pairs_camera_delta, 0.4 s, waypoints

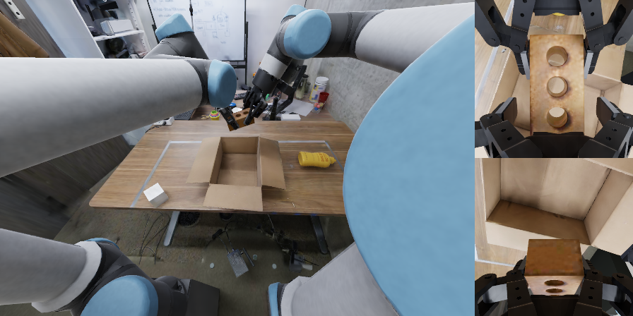R 30 -152 529, -44 70 56, 24 69 -68, 48. L -14 -138 529, 46 53 71, 23 70 -68, 84. Camera 615, -2 -69 -72

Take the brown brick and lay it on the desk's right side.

R: position x=+0 y=+0 z=+0 rotation rx=+0.1 ry=+0.0 rz=+0.0 grip=-40 | L: position x=-25 y=-29 z=-37 rotation rx=+0.0 ry=+0.0 rz=-0.1 grip=+1
